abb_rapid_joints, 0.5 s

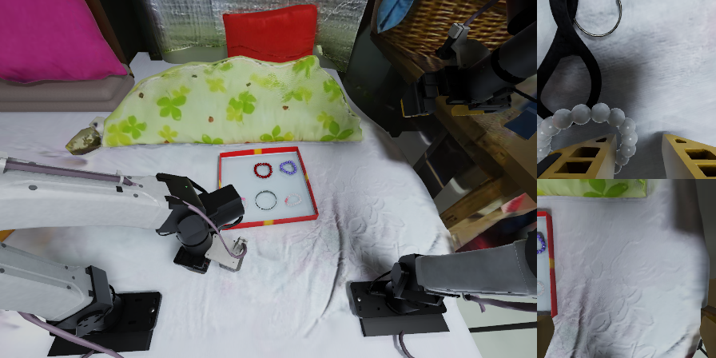R joints -12 77 97 -83 -6 -12, 278 -353 309, 47 0 -88, 1 -100 1, 94. L joints -60 87 41 -47 1 46, 107 126 15, -2 3 -100, -96 27 3, 28. Camera -75 -1 556, 61 -6 -79, -5 -100 3
T_ROB_R: MoveAbsJ [-12.3,76.8,97.2,-82.8,-5.5,-11.7], vmax, fine, tool0;
T_ROB_R: g_MoveTo 93.8;
T_ROB_L: MoveAbsJ [-59.9,86.9,41.4,-46.6,0.8,46.4], vmax, fine, tool0;
T_ROB_L: g_MoveTo 27.9;

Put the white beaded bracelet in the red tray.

T_ROB_R: g_MoveTo 94.0;
T_ROB_L: MoveAbsJ [-59.4,88.3,42.1,-46.2,0.8,46.5], vmax, fine, tool0;
T_ROB_L: g_MoveTo 0.0;
